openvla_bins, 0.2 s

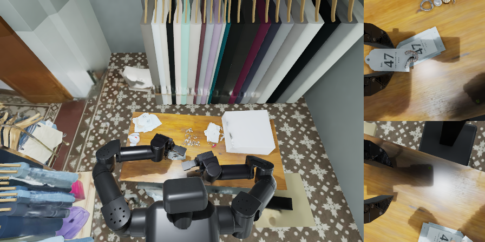R 122 315 1221, 0 46 89, -28 -85 44, 55. L -97 229 1280, -1 46 89, -39 82 -43, 47. Camera 1285, 1 -46 -89

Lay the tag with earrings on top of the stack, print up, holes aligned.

128 128 128 128 128 128 139 134 127 128 128 120 114 103
